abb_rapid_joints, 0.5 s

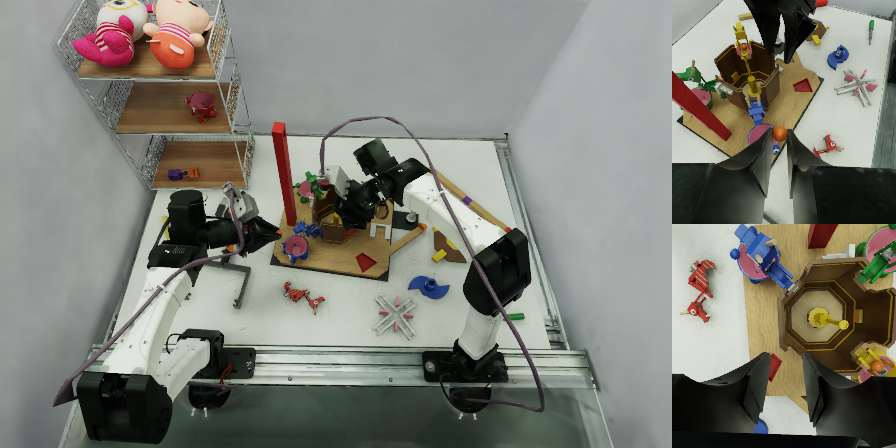R joints 34 106 95 -51 -27 -38, 321 -13 169, 10 61 -78, 99 -17 0, 34. L joints -3 55 42 -16 62 24, 243 153 231, 37 -90 -22, -92 -38 3, 15. Camera -160 31 953, 51 -2 -86, 1 -100 3
T_ROB_R: MoveAbsJ [34.3,105.7,95.4,-51.0,-27.1,-38.3], vmax, fine, tool0;
T_ROB_R: g_MoveTo 33.6;
T_ROB_L: MoveAbsJ [-3.2,54.7,41.9,-16.2,62.2,24.4], vmax, fine, tool0;
T_ROB_L: g_MoveTo 14.8;

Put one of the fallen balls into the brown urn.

T_ROB_R: MoveAbsJ [35.1,106.1,95.7,-50.4,-28.9,-38.8], vmax, fine, tool0;
T_ROB_R: g_MoveTo 34.6;
T_ROB_L: MoveAbsJ [-3.1,55.0,41.8,-15.7,61.7,24.6], vmax, fine, tool0;
T_ROB_L: g_MoveTo 0.0;
